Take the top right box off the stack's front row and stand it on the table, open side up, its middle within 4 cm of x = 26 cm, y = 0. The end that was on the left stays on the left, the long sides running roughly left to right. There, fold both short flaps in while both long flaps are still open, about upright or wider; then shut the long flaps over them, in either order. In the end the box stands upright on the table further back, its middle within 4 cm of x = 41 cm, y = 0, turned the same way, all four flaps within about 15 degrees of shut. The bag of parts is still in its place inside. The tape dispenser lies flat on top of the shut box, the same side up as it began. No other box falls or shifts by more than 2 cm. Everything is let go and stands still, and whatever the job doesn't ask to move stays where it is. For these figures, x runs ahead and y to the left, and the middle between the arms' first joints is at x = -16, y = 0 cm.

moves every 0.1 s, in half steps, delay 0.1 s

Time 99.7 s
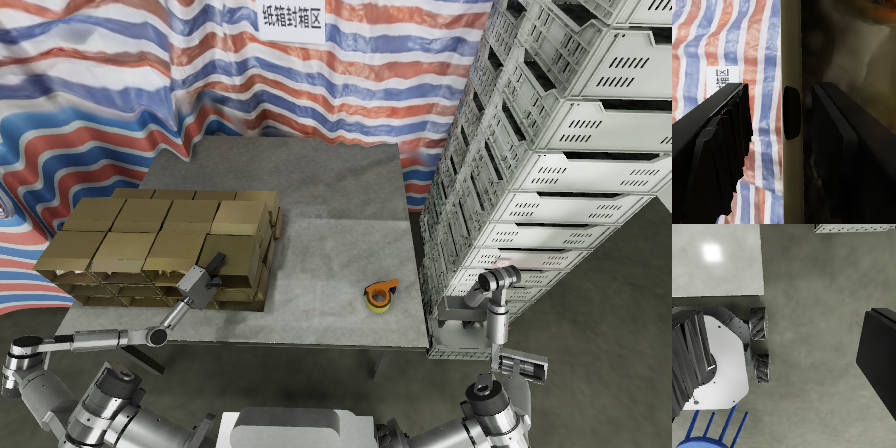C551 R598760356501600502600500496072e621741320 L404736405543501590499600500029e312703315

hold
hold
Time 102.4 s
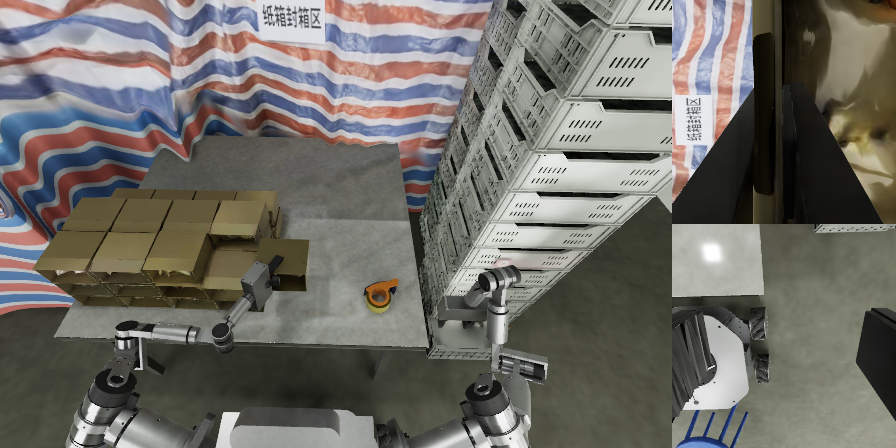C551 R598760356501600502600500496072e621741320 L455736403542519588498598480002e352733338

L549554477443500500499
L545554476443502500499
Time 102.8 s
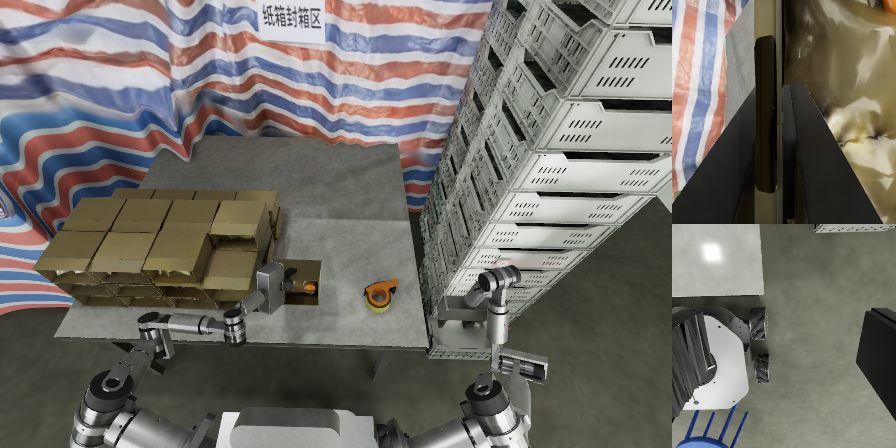C551 R598760356501600502600500496072e621741320 L466751397542559569497577436002e368731345

L545554476443500500499e562492516
L545556476441500501499e565492514
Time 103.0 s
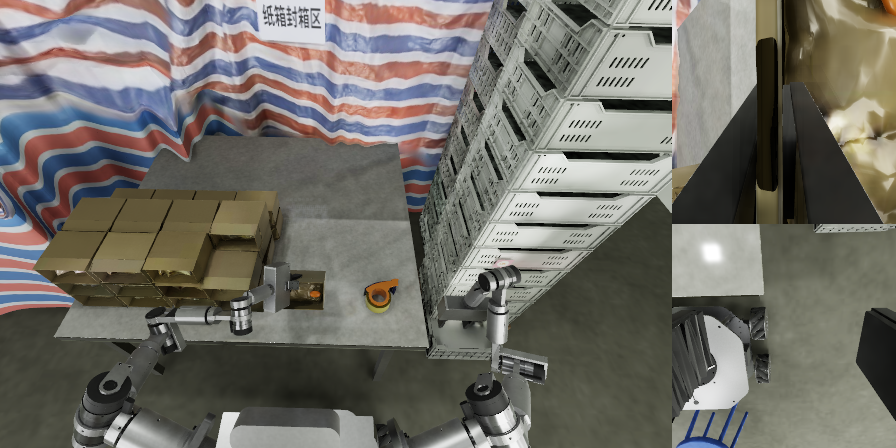C551 R598760356501600502600500496072e621741320 L470757394541573555497561421002e374730347

L545556476441498501499
L540554479443498500499
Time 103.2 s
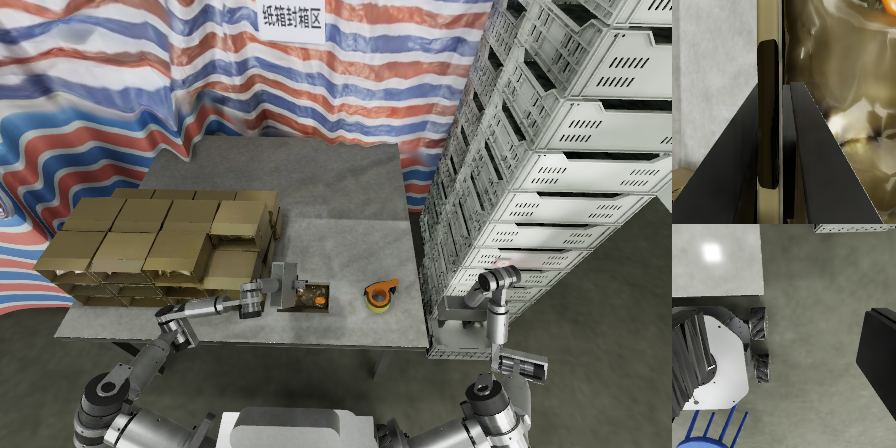C551 R598760356501600502600500496072e621741320 L475763392541584537497542409002e381728348

L542554479445500500499
L533562486453500501499
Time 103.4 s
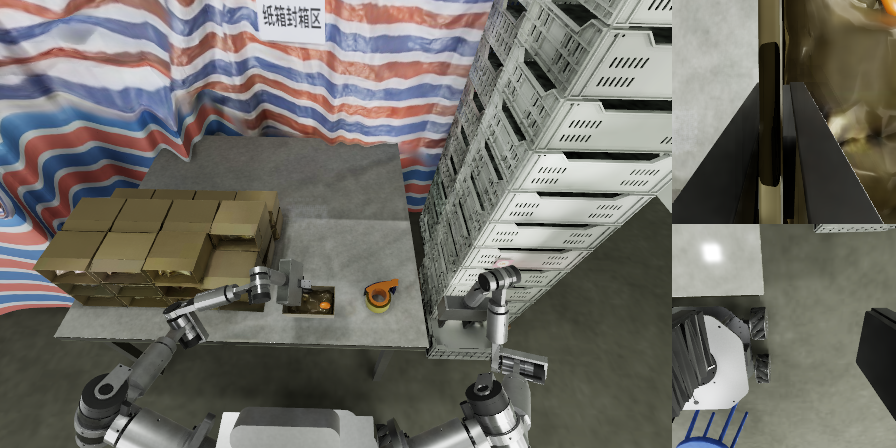C551 R598760356501600502600500496072e621741320 L479770389540590519497522402002e387726349

L528564491461498501499
L517558497473498501499
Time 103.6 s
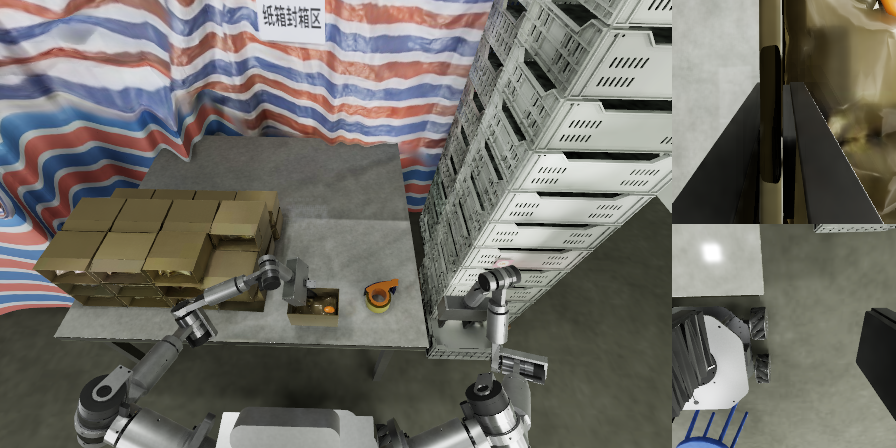C551 R598760356501600502600500496072e621741320 L482777388540592505497507400002e392725350

L515546497484498499499
L506528499492498501499
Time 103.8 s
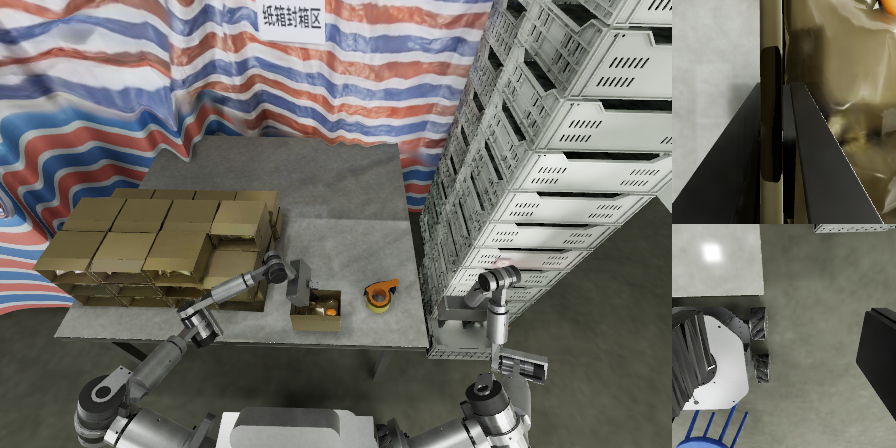C551 R598760356501600502600500496072e621741320 L483781388540592501498502400002e395725349

L503514496
L500506500
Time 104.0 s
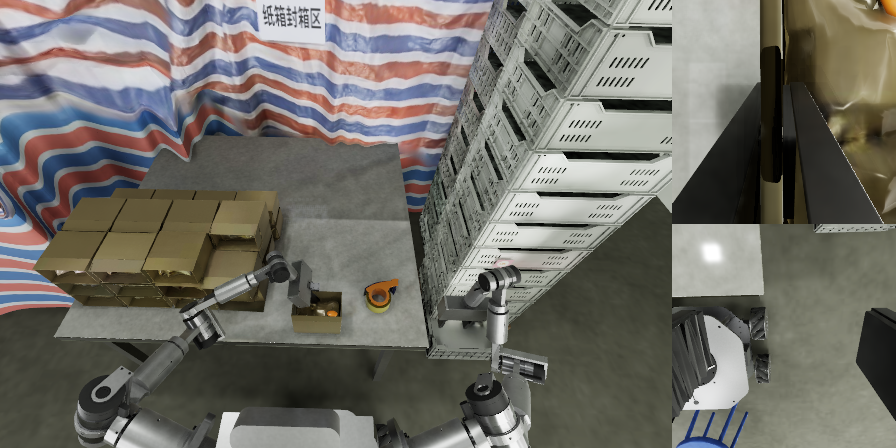C551 R598760356501600502600500496072e621741320 L484783388540592499498500400002e396726349

hold
hold
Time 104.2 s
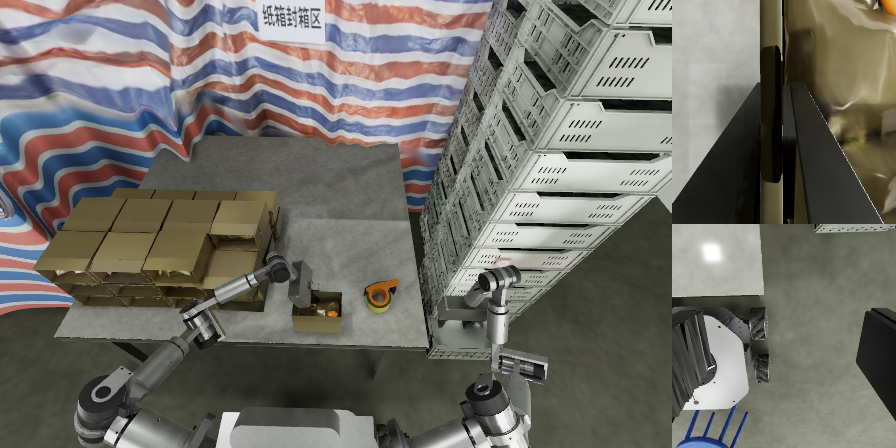C551 R598760356501600502600500496072e621741320 L484784388540592499498500400002e396726349

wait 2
L500502500
L500504500
L500504500
L500506500
L500506500
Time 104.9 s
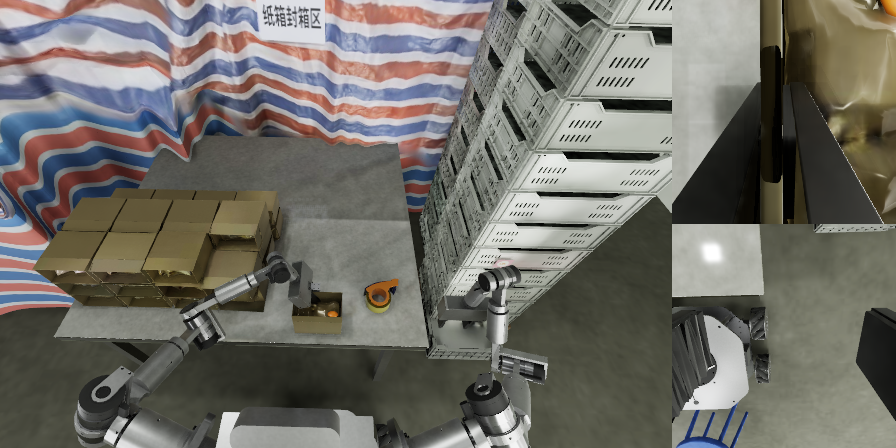C551 R598760356501600502600500496072e621741320 L484784388540592499498499400002e396726349

L500504500
L500504500
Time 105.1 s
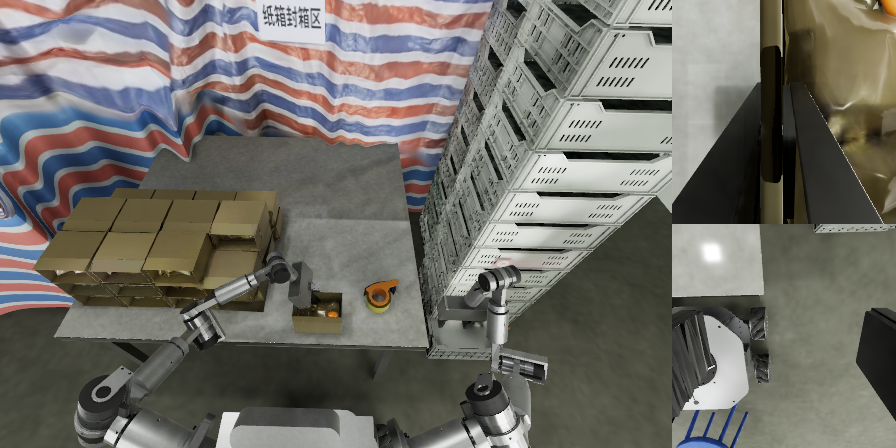C551 R598760356501600502600500496072e621741320 L484785388540592499498499400002e396726348

L500506500
L500506500
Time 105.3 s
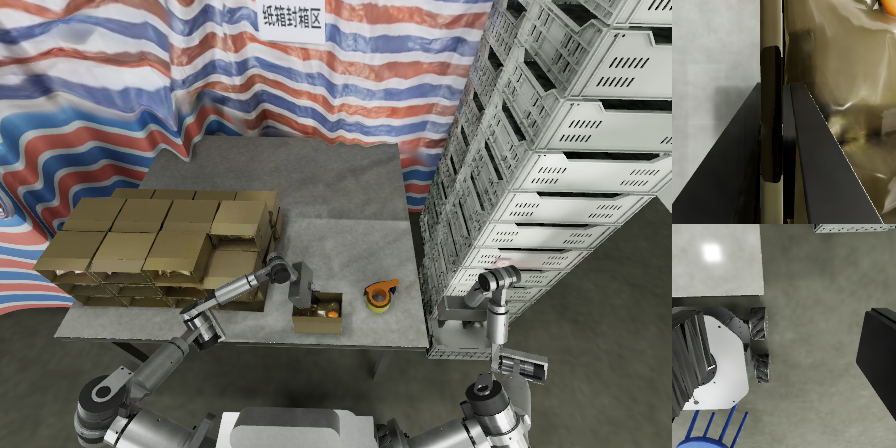C551 R598760356501600502600500496072e621741320 L484785388540591499498499400002e396726348

L500504500
L500504500
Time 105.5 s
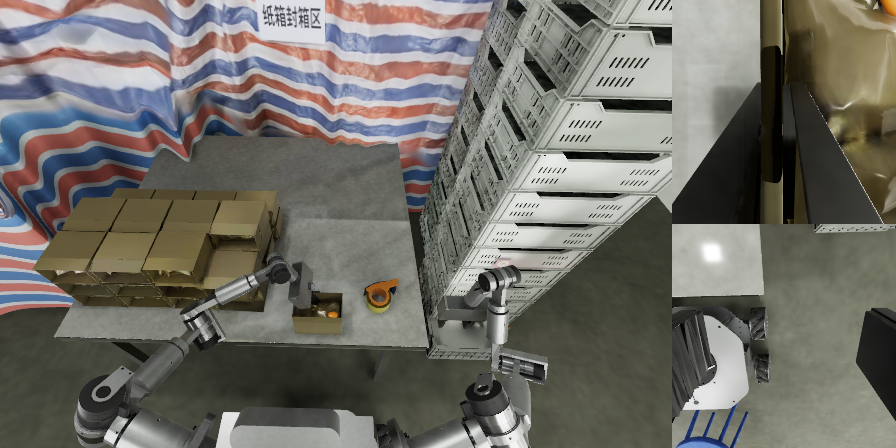C551 R598760356501600502600500496072e621741320 L484785388540591498498499400002e397727348

L500506500
L500506500
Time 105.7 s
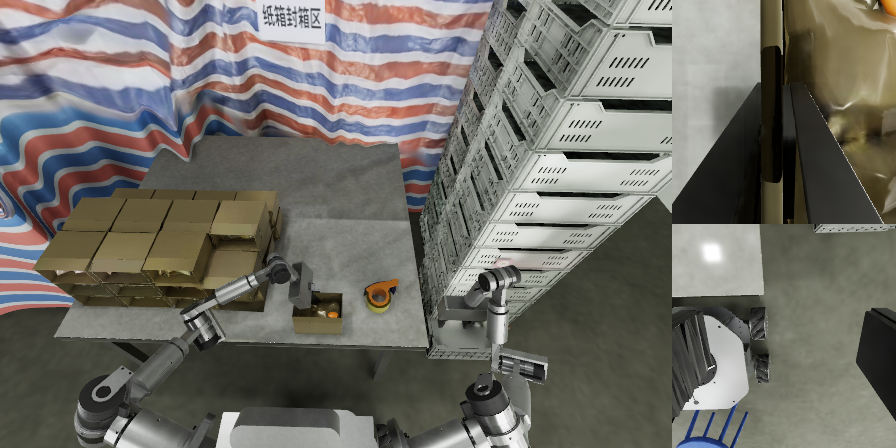C551 R598760356501600502600500496072e621741320 L484786388541591498498499400002e397727348

L500500500
L500500500
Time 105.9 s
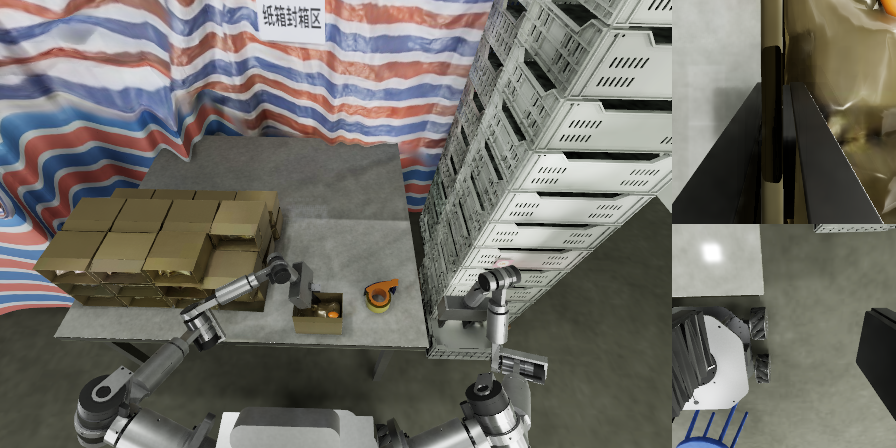C551 R598760356501600502600500496072e621741320 L485786388541591499498499400002e397727348

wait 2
R489500504500500502460 L500500500500500500521
R479500506501500504460 L500500500500500500521
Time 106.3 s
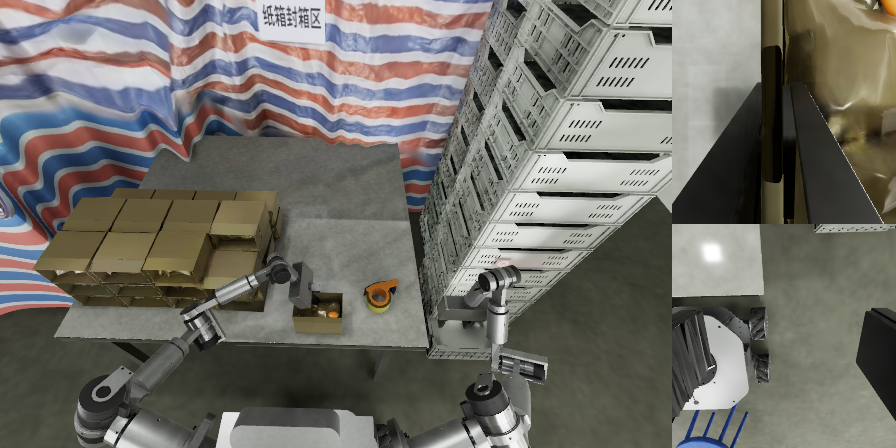C551 R598760356500600502600500497059e620742320 L485786388541591499498499400009e397727348

R455502512502500509460 L496486499500500500505
R436502519504500513464e475504516 L494472501
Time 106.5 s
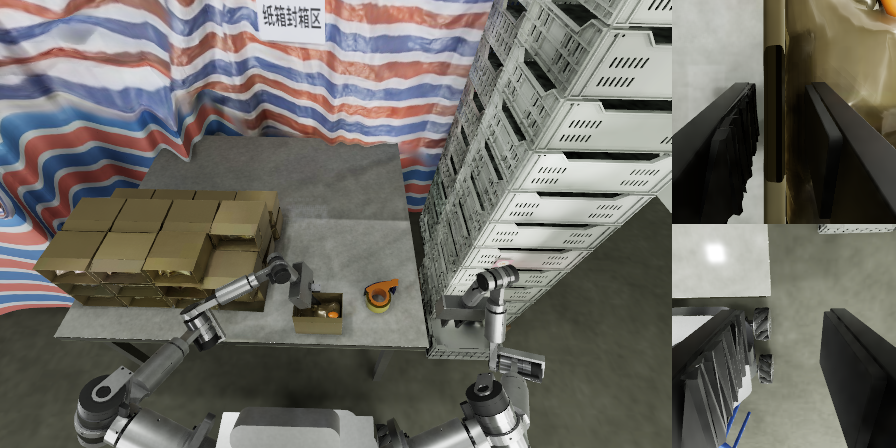C551 R593760357497600503600503496013e618742322 L484785388540591498498499400023e396726348

R425502523503500515487e474502518 L489444502
R421502522503500515500 L484420501
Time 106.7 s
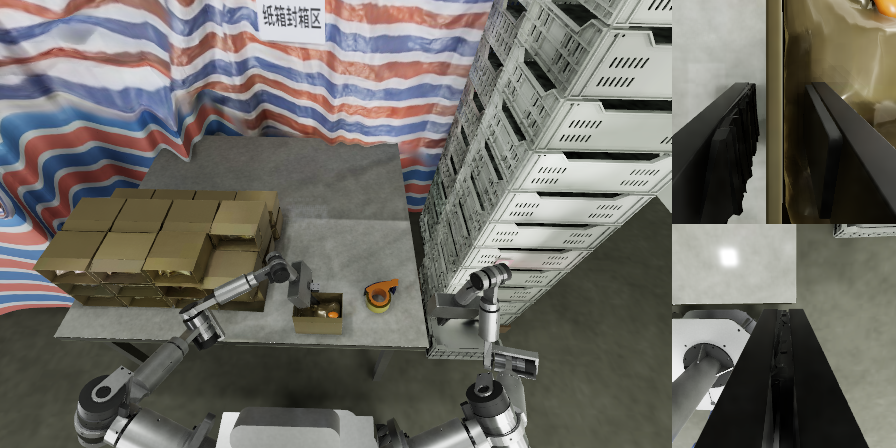C551 R587761359493600504600507496000e615743323 L483782388540592498498499400023e396725349

R416500523503500515500 L479420502500496500500
R416500523503500515500 L478426500498490500500
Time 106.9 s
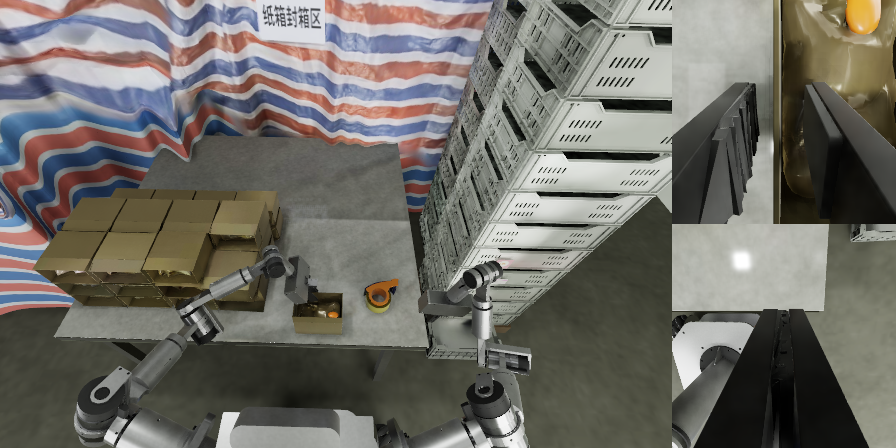C551 R576761362486599506599514496000e609744325 L481772388540592499500499400023e393722351

R418502524503500515500 L474454495489472496500
R419502522503500515500e464506508 L471480491483454495500
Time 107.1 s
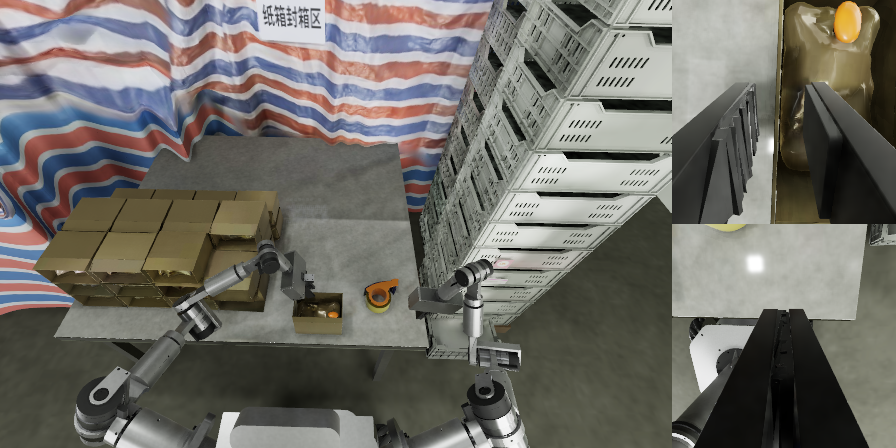C551 R569761364482598507598519496000e605745326 L479766387541591499506497400023e392721352

R419500522503500515500e466506508 L466494486480446496500
R421500522503500515500 L466502484478444496500
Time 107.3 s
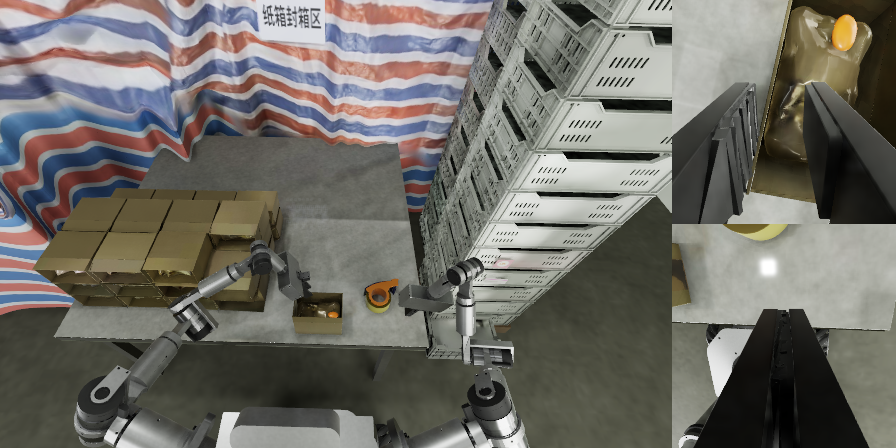C551 R560761367476597509597524496000e601746327 L476764386542591500525489404023e388723352

R418502524503500515500 L466504486478444496500
R419502522503500515500 L466504486478444496500
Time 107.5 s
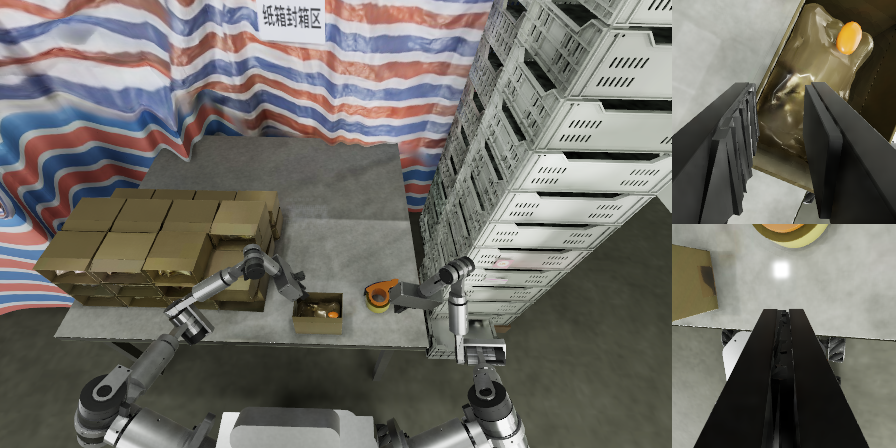C551 R551761370470595510595530496000e596746328 L472764384543590502545480413023e384726350

R417502519503500515500 L466504484478442496500
R417504519504500513500 L466502484478442496500
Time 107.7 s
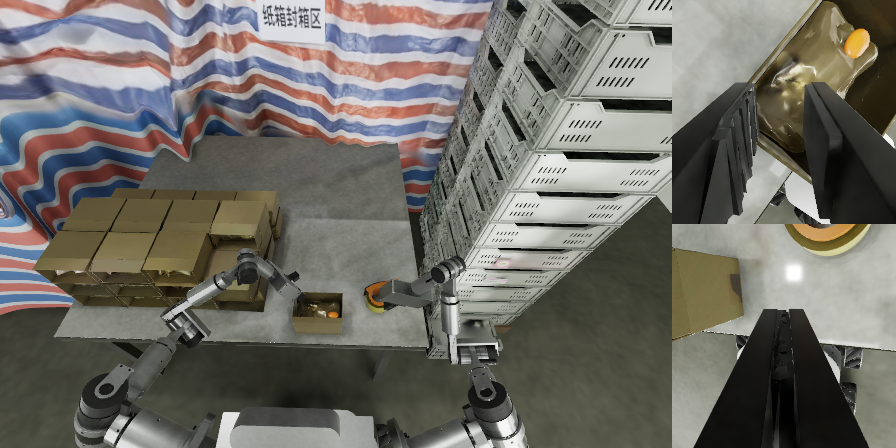C551 R540762373464592512593537497000e590748328 L468765382544590505567471432023e380731348

R418508513502498509500 L464502485476442496500
R417510507501498506500 L466502486478444496500
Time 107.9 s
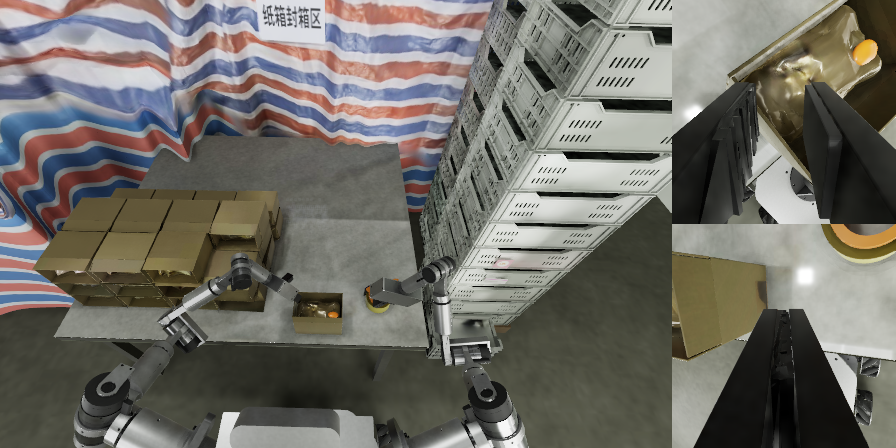C551 R533762375461591513592540497000e586748328 L465765381544590507578466447023e378733346

R422512504 L466502484478444496500
R429514501 L466502484478444496500e497534473
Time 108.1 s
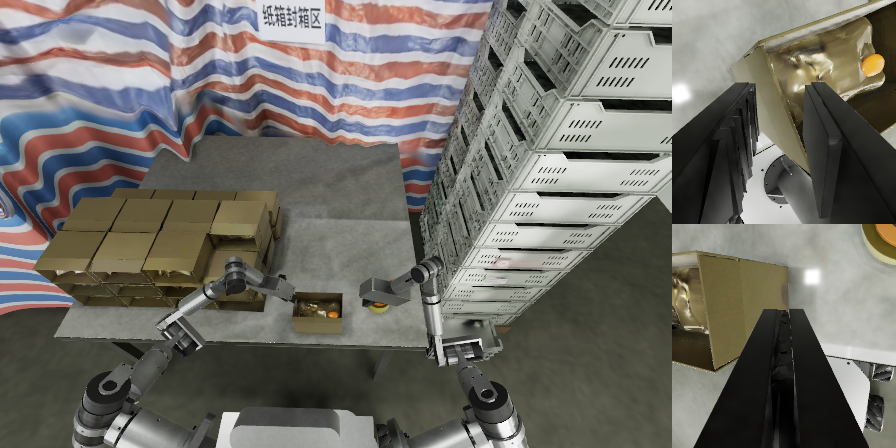C551 R525764376459590514591542497000e582749327 L461765380543590509587461468023e377736344

R449510499 L476502489484460497500e502526478
R470506498 L485502491490476498500
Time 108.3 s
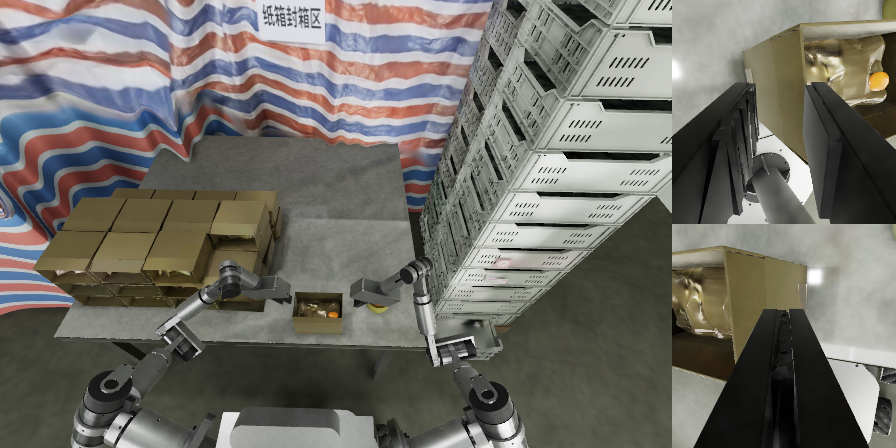C551 R518765376459590513591542498000e578749327 L457765378542590511591459489023e376739341

R486504499 L492502497496488499500
hold
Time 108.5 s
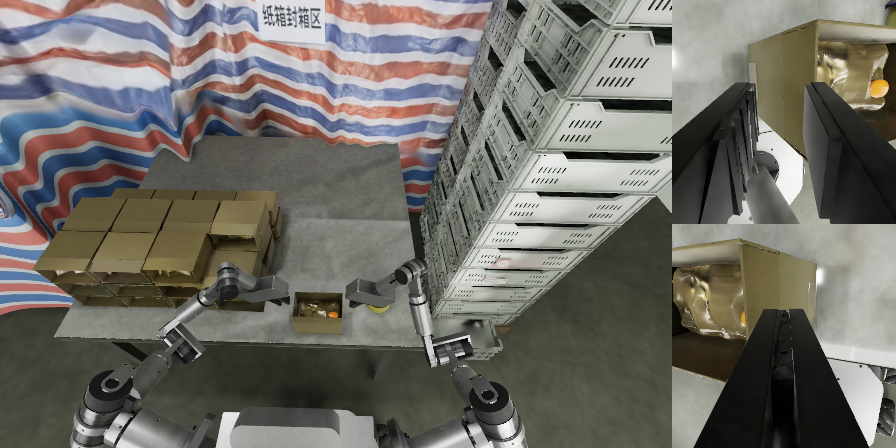C551 R515766376459590513591542498000e576749327 L456766377542590511591458498023e376740340

hold
hold
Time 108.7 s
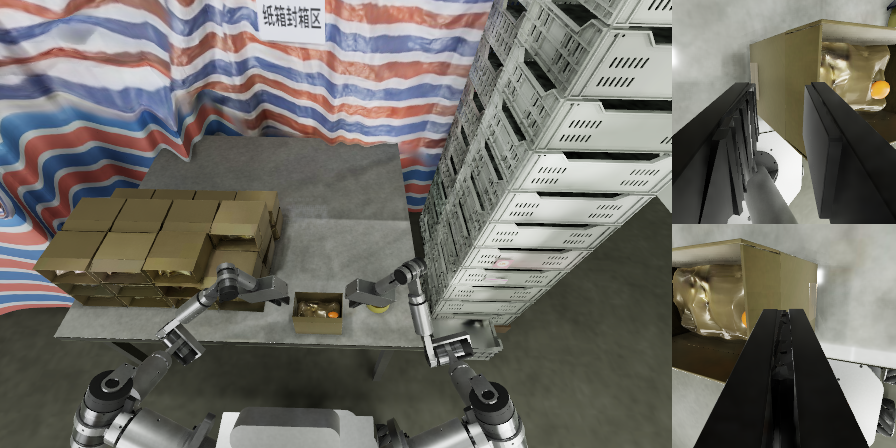C551 R515766376459590513591542498000e576749327 L456766377542590511591458498023e376740340

R498518502 L504518499500500500478
R495538503 L508536499498498500478
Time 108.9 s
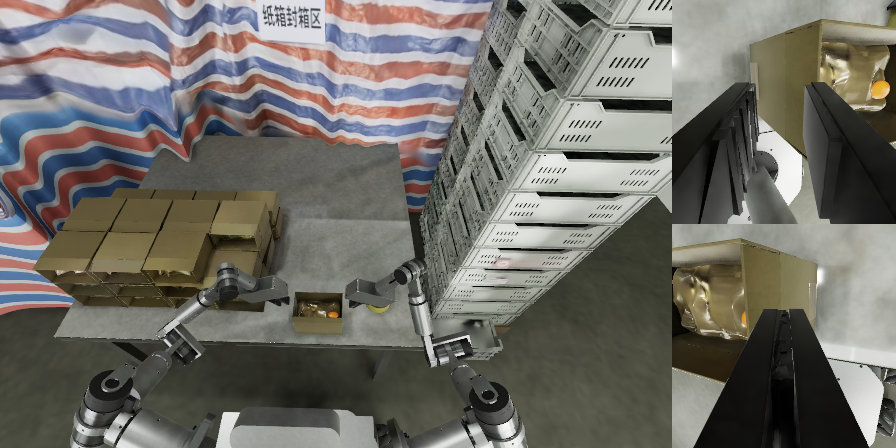C551 R514766377459590514591542498000e576749326 L456766378542590512590458498000e376741339

R482538501 L522538500
R465532500 L537532499
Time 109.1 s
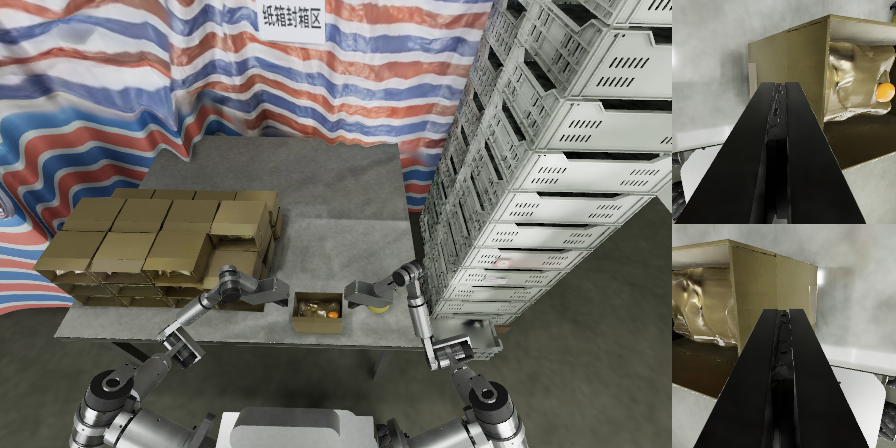C551 R514770376459590514591542497000e576750325 L458770378542590512590457499000e377742338

R453522500 L547520497
R445514500 L553512498
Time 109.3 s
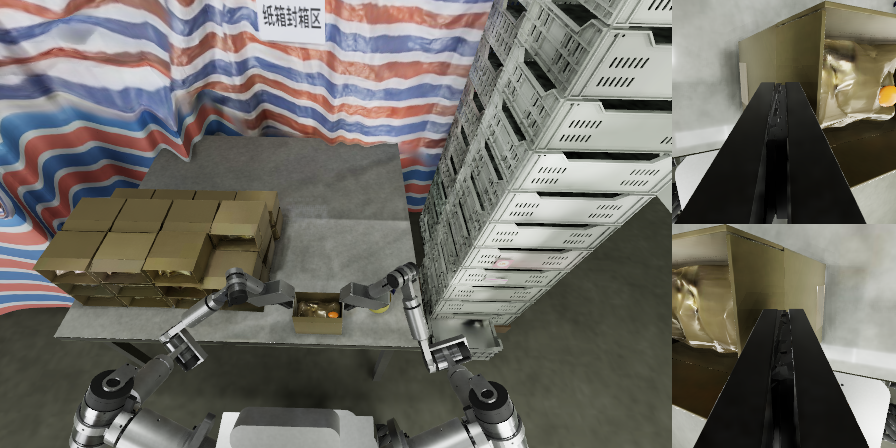C551 R508774377459590514591542497000e573751324 L463774377542590511591458499000e380743338

R449516501 L549516499
R458522498 L543522498
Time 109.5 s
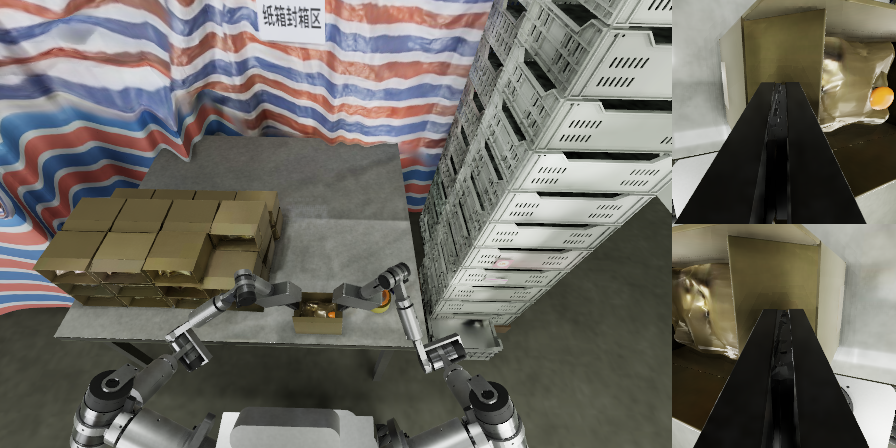C551 R504775377459590514591542498000e570751324 L468775377542590511591458499000e383743338

R474526497 L527526497
R488526498 L514526499
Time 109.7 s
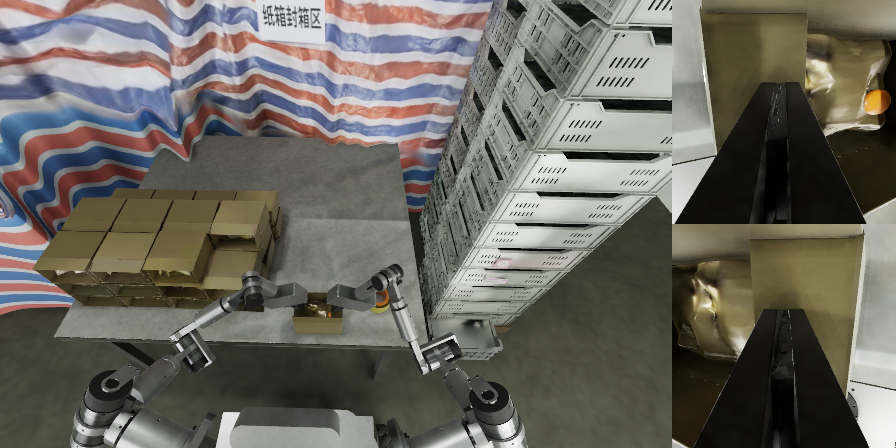C551 R500778377459590514591542498000e568751323 L472777377542590511591457499000e386743337

R496520499 L506520499
R498512500 L500512498
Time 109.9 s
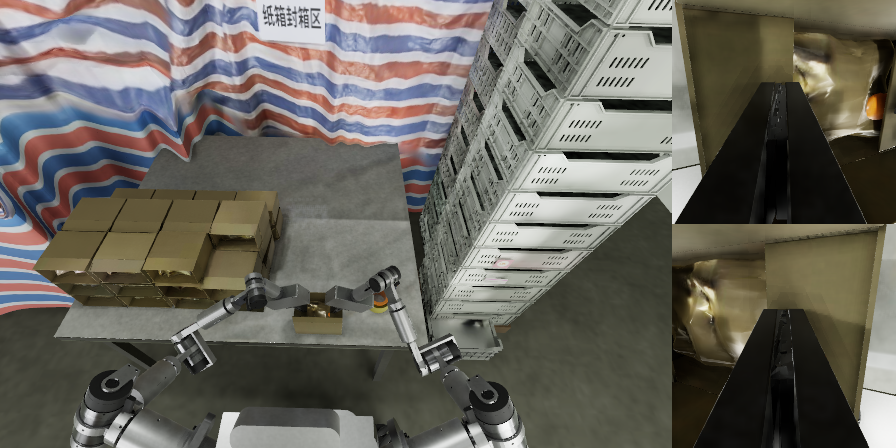C551 R499780377459590514591542498000e568751322 L473780377542590511590457499000e387744337

R500486500 L498488500
R500466498 L500468500e496480520
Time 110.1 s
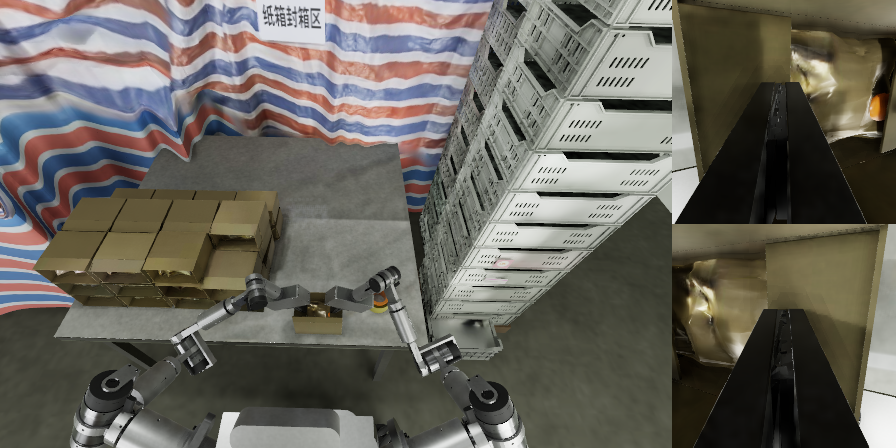C551 R499780377459590514591542498000e568751322 L473780377542590511591458499000e387744337

R500438500 L500440502e500468531
R500414502e490462543 L499416504
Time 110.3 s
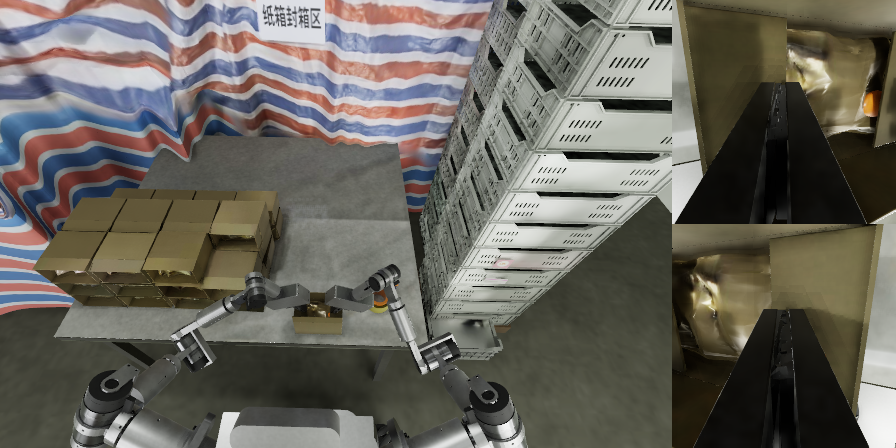C551 R499774376460591513591541497000e566749325 L473774377541590511591458499000e387740340

R496422522502502502500 L504430480498502500500
R495436538503502505500 L507446461494504499500
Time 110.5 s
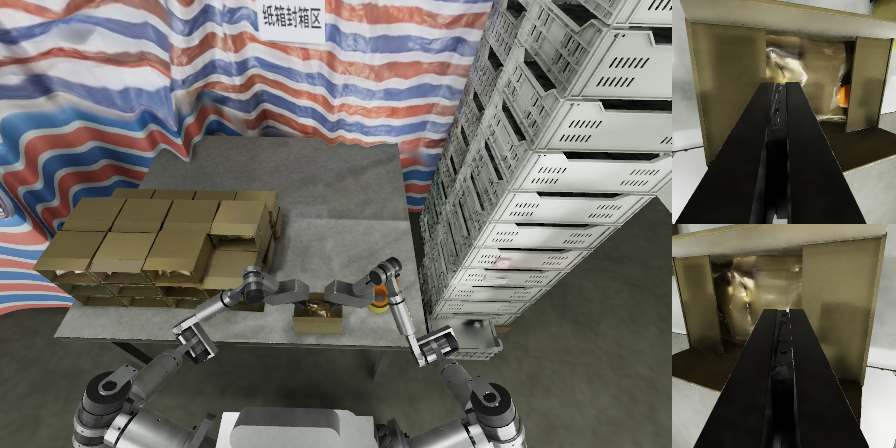C551 R498767377459590513591542498000e565746328 L473768376542590511591458499000e388738342

R490466567503500507500 L510474433490506498500
R489494594502502509500 L512496411488506500500
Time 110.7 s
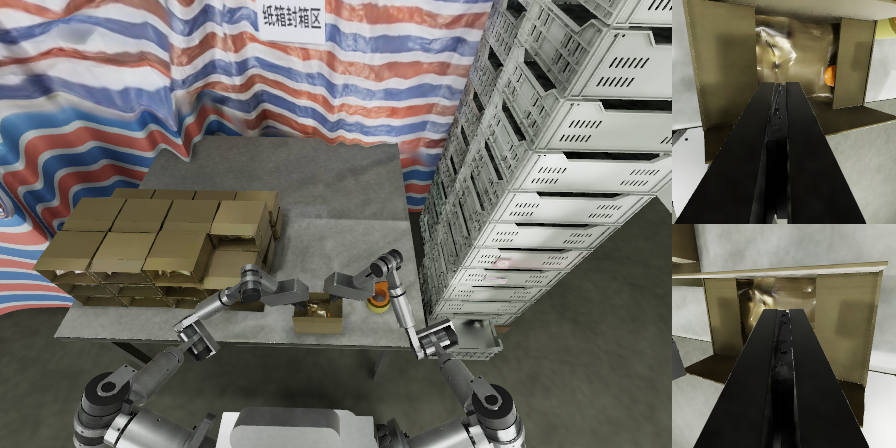C551 R497762382457589514590544498000e565742332 L473763371542590507591458499000e390737343

R492498576503502507500 L510502425490506500500
R495502550501502504500 L507502449492504501500
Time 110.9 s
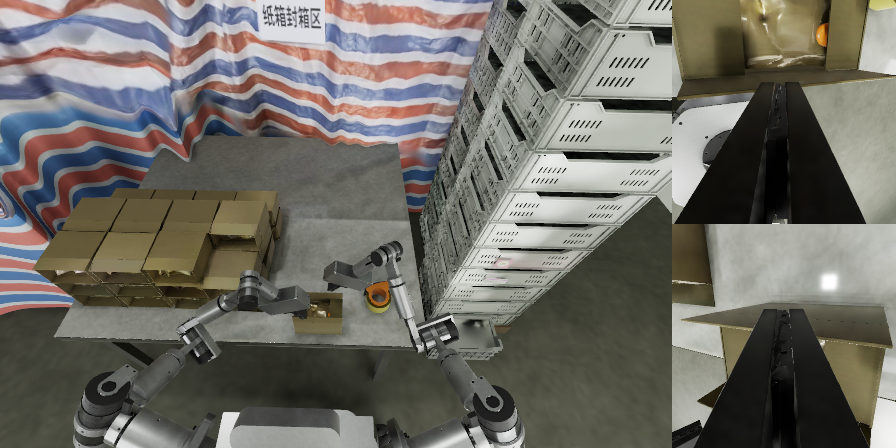C551 R496762391455588515589546497000e564738335 L475762362542591502591458499000e391738341

R497500526 L502502476e495498503
R499500506 L501500496e489494506
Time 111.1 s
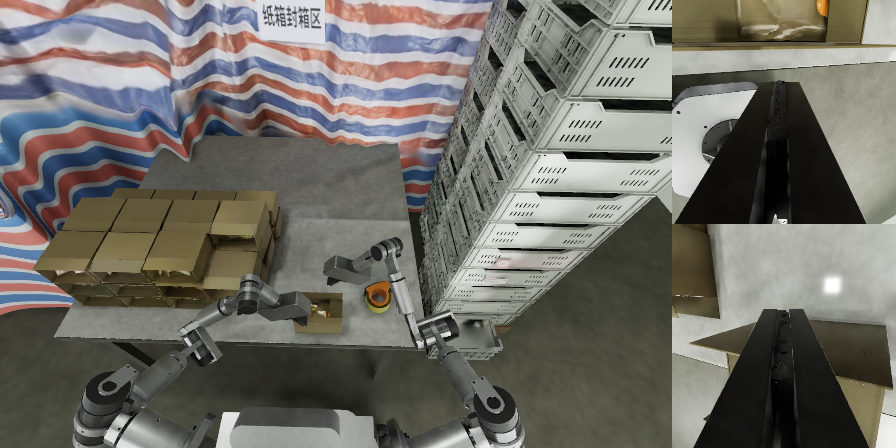C551 R496762396454587516588547497000e564737337 L475763357542591499591458499000e392739340

hold
hold
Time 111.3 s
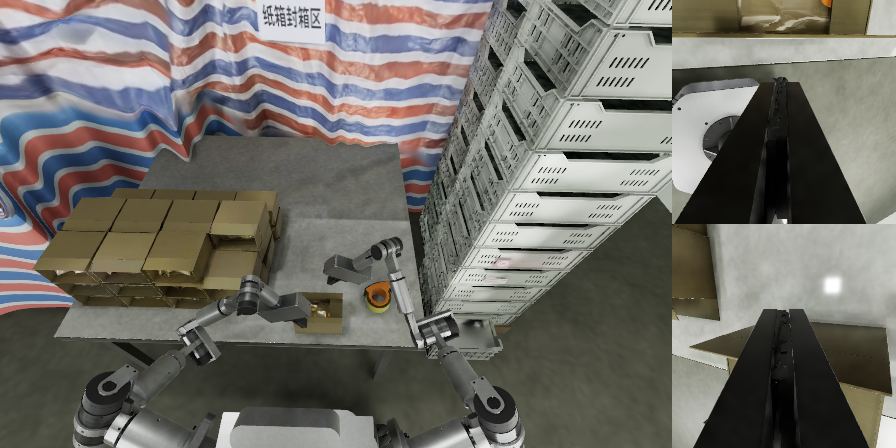C551 R496762396454587516588548497000e564736337 L475763356542591498591458499000e391739341

hold
R500512498502498500540 L500514500500502498540
R501526496502498500540 L499526504500502498540
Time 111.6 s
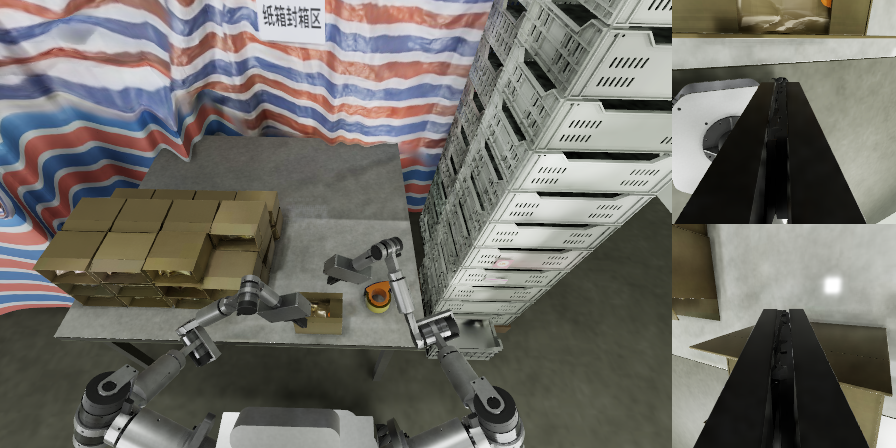C551 R495762397453587516588548497011e565737337 L476763356542591499591458499011e391739341

R501536484500500500536 L499536514500500500518
R499542471500500500517 L500542524
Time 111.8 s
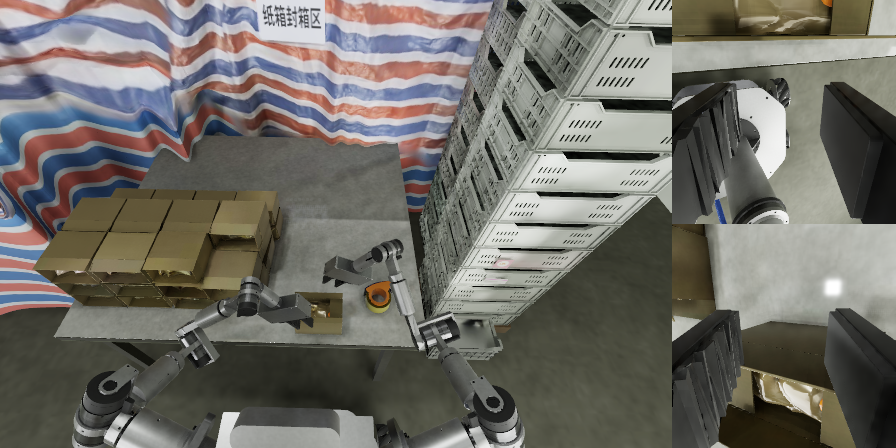C551 R496766396453587517588548498054e566740334 L476767358543590499590457498040e390740339

R500530457 L499530538
R499516449 L499514549e490480519
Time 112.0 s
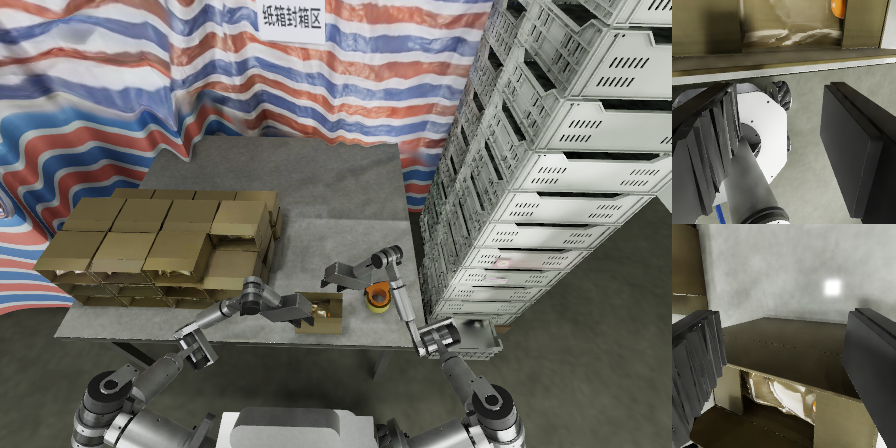C551 R496769391453587517588548498058e566743331 L476771361543590499590457498040e388740340

R498520455 L500516547e491482517
R500528465 L497526538
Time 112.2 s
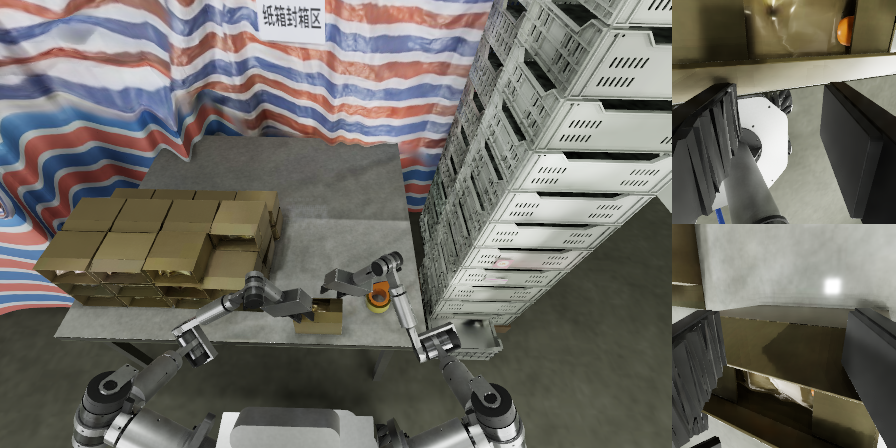C551 R496770388453587517588548498058e567746329 L476772366543590499590457498040e388739341

R500528478 L500526522
R500528490 L500526510
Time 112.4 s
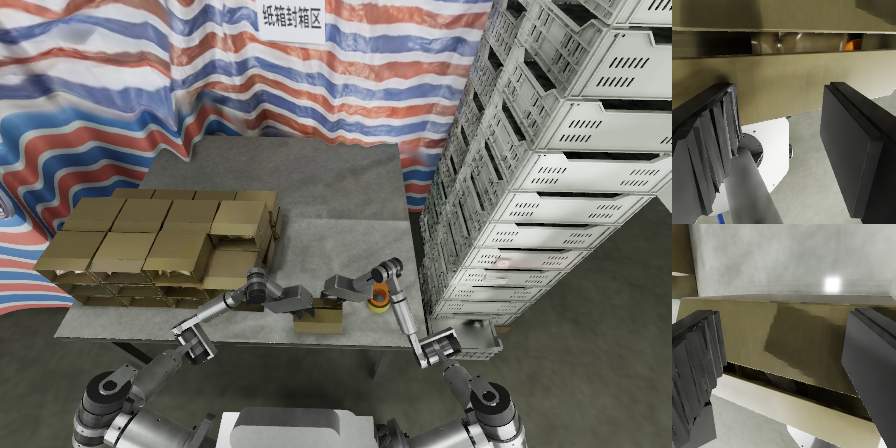C551 R496773384453587517588548498058e568748326 L476775369543590499590457498040e387739341

R501518496 L499518504
R500510498 L498510500
